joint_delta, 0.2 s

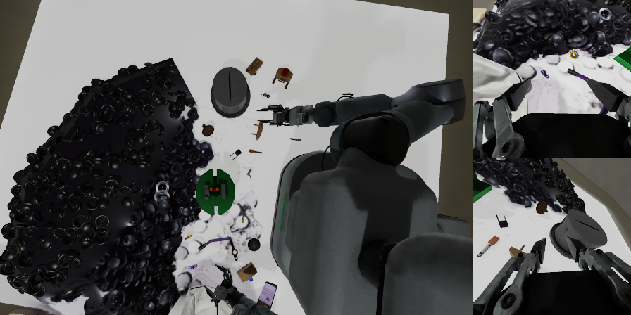R joints -124 60 38 94 -1 22 8, 191 -422 149, 85 -2 -53, 26 -85 45, 43. L joints 105 -61 -36 -93 -19 -3 16, 302 330 112, 77 -23 -59, -29 -96 -1, 101. Camera 246 -89 1187, 2 -12 -99, -99 -16 0

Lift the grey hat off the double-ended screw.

R503526503471402510580501
